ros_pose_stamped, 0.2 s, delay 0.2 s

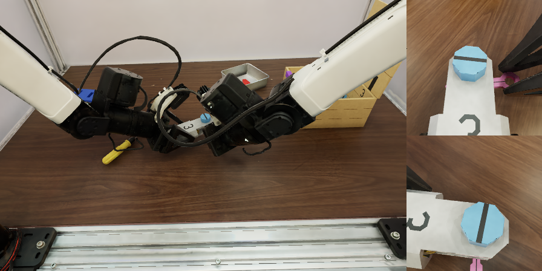R 244 -8 49, 66 36 -66, 53 -85 6, 18. L 256 65 52, 35 -77 -53, -91 -42 1, 55. Camera -215 10 454, 75 1 -66, -1 -100 -3
right_pose: {position: {x: 0.2437, y: -0.0080, z: 0.0490}, orientation: {x: -0.873, y: -0.264, z: -0.401, w: 0.084}}
right_gripper: {position: 0.0180}
left_pose: {position: {x: 0.2562, y: 0.0652, z: 0.0523}, orientation: {x: 0.738, y: -0.469, z: 0.405, w: 0.267}}
left_gripper: {position: 0.0553}

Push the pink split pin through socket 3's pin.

right_pose: {position: {x: 0.2455, y: -0.0092, z: 0.0480}, orientation: {x: -0.874, y: -0.261, z: -0.401, w: 0.083}}
right_gripper: {position: 0.0000}
left_pose: {position: {x: 0.2459, y: 0.0576, z: 0.0523}, orientation: {x: 0.731, y: -0.479, z: 0.402, w: 0.273}}
left_gripper: {position: 0.0140}
